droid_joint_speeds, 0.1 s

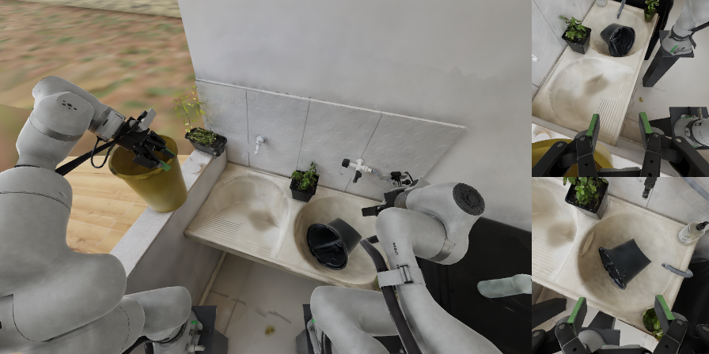R joints -7 -70 -22 -158 -9 116 -21, 290 -441 412, 46 6 -88, 10 -100 -1, 91. L joints 10 -20 9 -107 -36 75 101, 406 277 559, -1 -65 -76, -100 -4 5, 57. Camera -117 -41 1072, 66 -1 -75, -1 -100 0

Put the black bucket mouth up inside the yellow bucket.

[-0.03, -0.05, -0.17, 0.08, -0.07, -0.10, -0.20, 0.00, -0.05, -0.02, -0.12, -0.14, -0.08, 0.11, -0.25, 0.38]
